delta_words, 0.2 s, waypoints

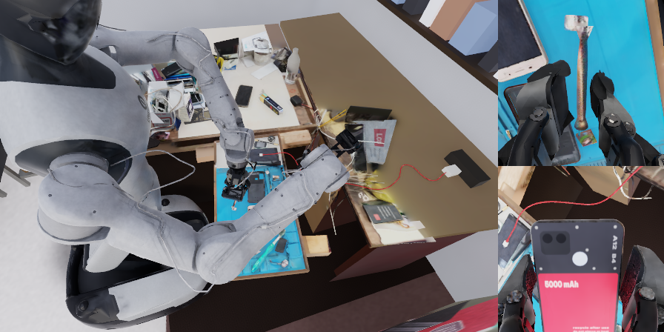R 252 697 473, 29 77 56, 64 29 -72, 80. L -44 859 448, -3 92 -38, -97 6 22, 16. Camera 927, 0 83 56, 100 0 0

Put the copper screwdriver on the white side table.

R right 0 close 20 L right 1 up 17 away 63 ccw 13 close 16
